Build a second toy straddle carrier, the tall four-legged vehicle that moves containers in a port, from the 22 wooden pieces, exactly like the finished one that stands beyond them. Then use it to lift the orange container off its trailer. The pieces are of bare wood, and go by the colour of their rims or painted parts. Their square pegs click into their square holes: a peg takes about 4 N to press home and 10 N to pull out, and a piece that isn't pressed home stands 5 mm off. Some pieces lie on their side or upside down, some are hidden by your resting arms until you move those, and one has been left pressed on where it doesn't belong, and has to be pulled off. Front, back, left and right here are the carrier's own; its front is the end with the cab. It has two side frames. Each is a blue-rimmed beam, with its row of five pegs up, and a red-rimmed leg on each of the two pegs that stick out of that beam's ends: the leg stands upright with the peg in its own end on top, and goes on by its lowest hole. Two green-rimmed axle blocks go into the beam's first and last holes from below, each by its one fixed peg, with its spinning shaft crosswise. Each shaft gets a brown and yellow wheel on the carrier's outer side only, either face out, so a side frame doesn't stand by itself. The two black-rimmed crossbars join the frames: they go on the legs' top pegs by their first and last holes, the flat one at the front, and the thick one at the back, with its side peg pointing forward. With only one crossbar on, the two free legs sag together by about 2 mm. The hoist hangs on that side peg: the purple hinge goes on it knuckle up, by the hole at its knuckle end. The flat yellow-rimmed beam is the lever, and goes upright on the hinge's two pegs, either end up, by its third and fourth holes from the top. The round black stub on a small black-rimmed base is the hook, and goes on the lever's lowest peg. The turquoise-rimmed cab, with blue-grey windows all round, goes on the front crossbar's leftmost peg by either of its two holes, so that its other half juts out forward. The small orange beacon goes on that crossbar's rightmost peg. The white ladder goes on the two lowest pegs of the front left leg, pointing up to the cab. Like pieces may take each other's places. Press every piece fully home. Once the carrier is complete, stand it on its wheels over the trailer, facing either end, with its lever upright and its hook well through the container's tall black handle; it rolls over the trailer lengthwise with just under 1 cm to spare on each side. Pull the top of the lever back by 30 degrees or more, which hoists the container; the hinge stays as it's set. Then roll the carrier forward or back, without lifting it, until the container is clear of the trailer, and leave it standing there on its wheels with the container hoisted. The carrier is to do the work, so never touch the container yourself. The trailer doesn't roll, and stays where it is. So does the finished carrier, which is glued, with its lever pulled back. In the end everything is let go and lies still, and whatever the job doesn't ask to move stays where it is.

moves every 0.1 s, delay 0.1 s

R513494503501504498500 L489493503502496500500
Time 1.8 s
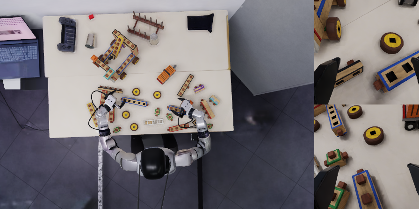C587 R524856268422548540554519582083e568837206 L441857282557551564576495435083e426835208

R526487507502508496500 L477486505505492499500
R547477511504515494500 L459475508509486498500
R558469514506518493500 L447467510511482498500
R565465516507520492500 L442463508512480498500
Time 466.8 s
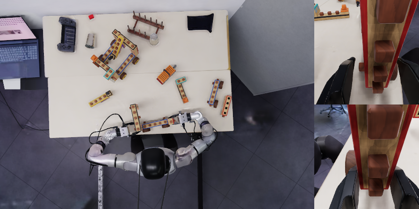C587 R516863242406528479477496597031e569819223 L470855233594528521521502402051e414810196

R497500500 L502498499
R498500499 L502498499
R498500500 L502498499
L494497498
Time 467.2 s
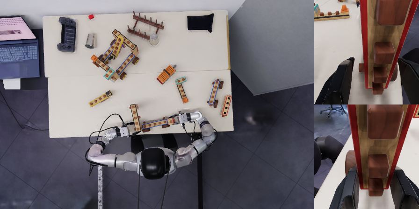C587 R516863242406528479477496597031e569820223 L470855233594527521521502402051e414809196

L486495497
L473491496
L465489494
L459472494
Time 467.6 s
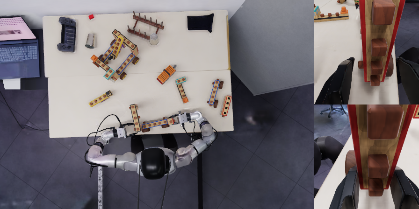C587 R515863242406528479477496597031e568820223 L463852231594527520520502402051e415806194

L457458494
L463458506500501507500
L470466516499504513500
L478481535496507524500
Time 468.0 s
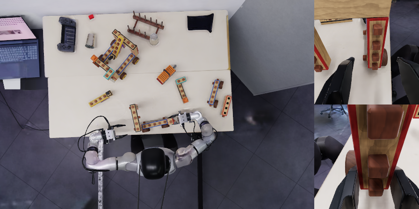C587 R515863242406528479477496597031e568820223 L450837233592536515515504401051e415799191

L481492548494506532500
L484501561496499533500
L483504567500490530500
L491515557509480512500
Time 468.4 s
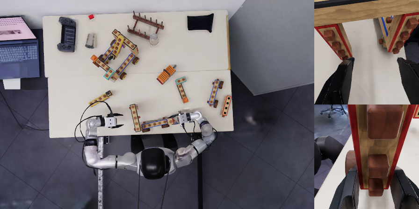C587 R515863242406528479477496597031e568820223 L448837250577563510509504400051e415801197

L499525545516475496500
L510530527515483481500
L519525519512493474500
L515520513505503473500
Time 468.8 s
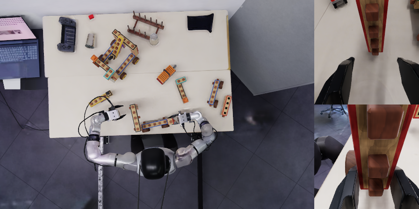C587 R515863242406528479477496597031e568820223 L451850260581550531530511405051e417809203

L508516509500508476500
L502510508499508483500
L497507506499505489500
L494501506501501495500
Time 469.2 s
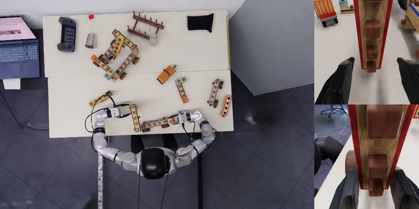C587 R515863242406528479477496597031e568820223 L456856261594528519520501402051e421823211

L494498505
L495497504
L498497503
L498497503
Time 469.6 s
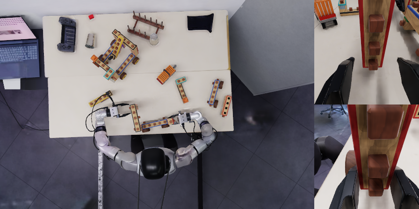C587 R515863242406528479477496597031e568820223 L455857262594527519520501402051e423825212

L498497503
L498497503
L498498502
hold
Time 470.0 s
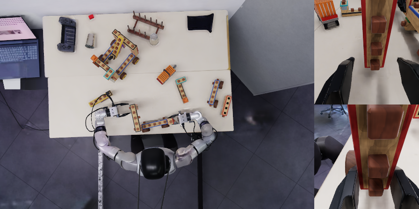C587 R515863242406528479477496597031e568820223 L455856262594527521521502402051e423825212

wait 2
L503501500
L507503500
L514505501
L520508501498500501500
